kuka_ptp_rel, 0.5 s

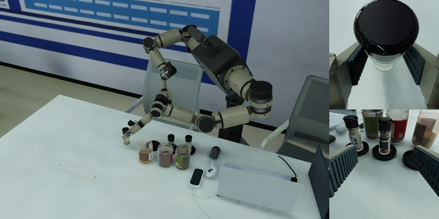R joints 18 84 136 98 126 35 132, 352 30 127, 22 91 -35, 97 -24 0, 61. L joints -24 101 123 33 132 70 22, 628 82 95, 42 -51 -75, -77 -64 0, 38. Camera 927 1531 1276, -29 -77 -56, -94 35 0

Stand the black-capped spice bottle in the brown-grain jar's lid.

R: GRIP(61.7)
L: PTP_REL {A1 12.85, A2 -3.48, A3 -4.57, A4 25.76, A5 6.34, A6 11.82, A7 -5.43}
L: GRIP(0.0)
